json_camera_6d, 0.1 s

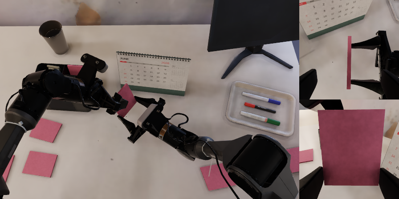R -63 30 782, -79 -45 42, 60 -72 34, 75. L -108 -7 705, 49 11 86, 77 40 -49, 90. Camera 849, -2 -44 -90
{"right": {"position": [-0.063, 0.030, 0.782], "rotation": [-0.152, -0.523, -0.839, 0.598, -0.724, 0.343], "gripper": 0.075}, "left": {"position": [-0.108, -0.007, 0.705], "rotation": [0.403, -0.908, -0.113, 0.771, 0.404, -0.492], "gripper": 0.090}}

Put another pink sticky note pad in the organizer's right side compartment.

{"right": {"position": [-0.063, 0.030, 0.783], "rotation": [-0.152, -0.523, -0.839, 0.599, -0.724, 0.343], "gripper": 0.064}, "left": {"position": [-0.108, -0.007, 0.705], "rotation": [0.403, -0.908, -0.113, 0.772, 0.403, -0.491], "gripper": 0.086}}
